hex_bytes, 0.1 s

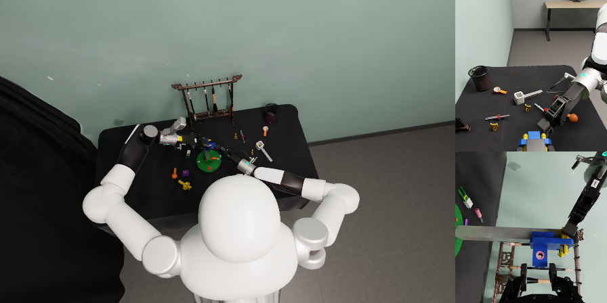R -66 1072 527, -79 6 60, -5 -100 2, 31. L -141 1023 540, 86 49 12, 13 0 -99, 36. Camera 1267, -2 90 43, 100 2 0

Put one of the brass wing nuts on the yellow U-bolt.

77E78B7B99548187958CC800800800800800800FFF
